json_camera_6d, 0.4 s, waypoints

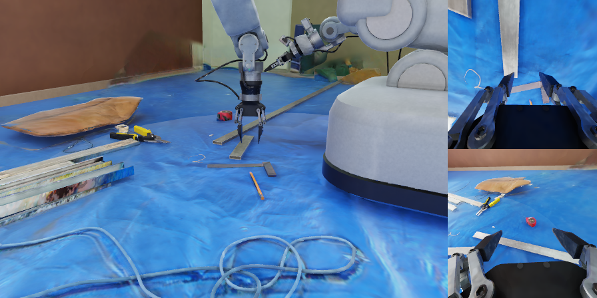R 174 -325 1462, -81 45 37, 26 -30 92, 101. L 84 -28 1133, 1 96 27, 98 5 -18, 53. Camera 397, 0 -95 -32
{"right": {"position": [0.174, -0.325, 1.462], "rotation": [-0.527, -0.840, -0.129, 0.256, -0.302, 0.918], "gripper": 0.101}, "left": {"position": [0.084, -0.028, 1.133], "rotation": [0.185, -0.270, 0.945, 0.983, 0.045, -0.179], "gripper": 0.053}}

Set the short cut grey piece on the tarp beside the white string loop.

{"right": {"position": [0.174, -0.325, 1.462], "rotation": [-0.527, -0.840, -0.129, 0.256, -0.302, 0.918], "gripper": 0.101}, "left": {"position": [0.071, -0.052, 1.213], "rotation": [0.259, -0.232, 0.937, 0.966, 0.082, -0.247], "gripper": 0.062}}
